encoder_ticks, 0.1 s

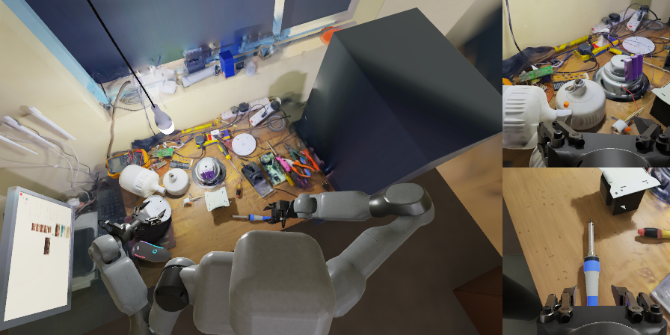R joints 44 43 -117 124 63 -17 -7, 286 -49 103, 0 49 -87, 100 0 0, 51. L joints 97 -68 -89 -115 -5 30 72, 287 453 197, 74 -30 -61, -37 -93 1, 89. Camera 64 10 1311, 36 1 -93, 5 -100 0
2550,2543,713,3455,2768,1856,1970,51,3157,1274,1038,738,1995,2390,2868,89

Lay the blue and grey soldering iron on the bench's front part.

done
